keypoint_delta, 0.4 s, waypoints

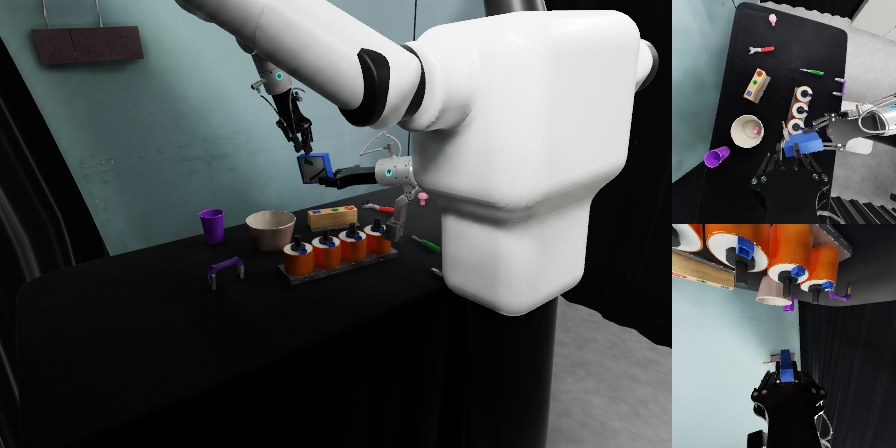R -24 298 974, -83 21 52, -51 10 -85, 21. L -76 235 1008, 28 93 24, 71 -3 -71, 25. Camera 525, 0 39 92, 100 1 0

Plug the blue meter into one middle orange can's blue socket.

R492504519471499457496483492 L492508467527500501483462585
